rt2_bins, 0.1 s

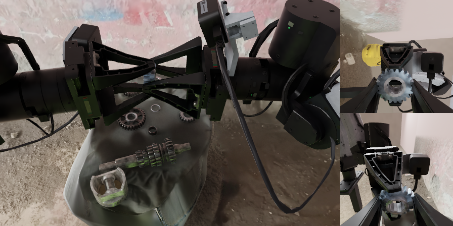R 238 -8 189, 4 100 0, 100 -4 6, 44. L 235 7 187, 22 -97 -1, -6 -2 100, 44. Camera -22 -17 408, 66 -3 -75, -2 -100 2

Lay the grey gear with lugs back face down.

0 128 126 129 128 130 127 51 129 129 126 132 128 130 255
